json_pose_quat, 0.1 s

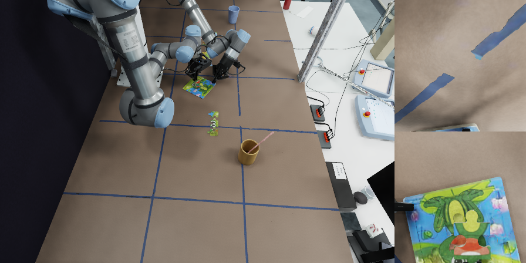R 334 -96 55, 0 0 -100, -69 -72 0, 12. L 450 -77 19, -49 -43 -76, 66 -75 0, 0. Camera 408 -1134 1004, -3 57 -82, 100 5 0
{"right": {"position": [0.334, -0.096, 0.055], "rotation": [0.000, -0.928, 0.372, 0.000], "gripper": 0.012}, "left": {"position": [0.450, -0.077, 0.019], "rotation": [0.124, 0.878, 0.328, -0.325], "gripper": 0.000}}

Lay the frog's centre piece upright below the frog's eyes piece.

{"right": {"position": [0.335, -0.099, 0.058], "rotation": [-0.001, -0.794, 0.608, 0.000], "gripper": 0.000}, "left": {"position": [0.449, -0.074, 0.015], "rotation": [0.120, 0.878, 0.330, -0.325]}}
